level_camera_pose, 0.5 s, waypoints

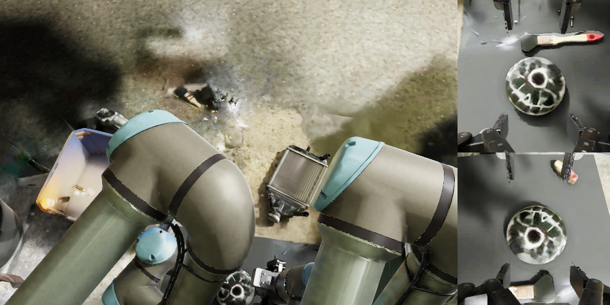R 86 1115 145, -33 94 7, 21 0 98, 73. L -51 1115 174, 35 93 -8, -21 0 -98, 72. Camera 1219, 0 89 45, 100 0 0
R521779286467594507521500598073 L487779293535593492479500402072

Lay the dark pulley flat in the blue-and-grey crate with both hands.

R520791286466594507521500598072 L487791294535593492479500402072
